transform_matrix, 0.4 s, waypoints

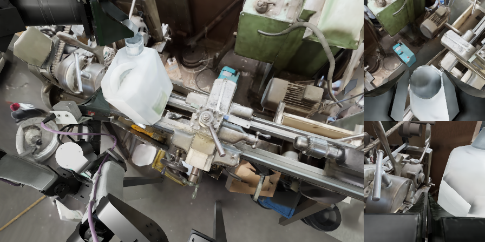R 328 189 215, 93 29 23, 29 -96 2, 0. L 472 105 336, 59 -68 -43, -75 -66 1, 50. Camera 222 -195 648, 21 26 -94, 36 -92 -18
right matrix: -0.221 0.292 0.930 0.328 -0.051 -0.956 0.288 0.189 0.974 0.017 0.226 0.215; gripper: 0.000
left matrix: 0.286 -0.753 0.592 0.472 -0.315 -0.658 -0.684 0.105 0.905 0.009 -0.425 0.336; gripper: 0.050

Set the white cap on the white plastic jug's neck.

right matrix: -0.217 0.288 0.933 0.328 -0.050 -0.957 0.284 0.189 0.975 0.016 0.222 0.214
left matrix: 0.292 -0.755 0.587 0.470 -0.309 -0.656 -0.689 0.101 0.905 0.019 -0.425 0.337; gripper: 0.007
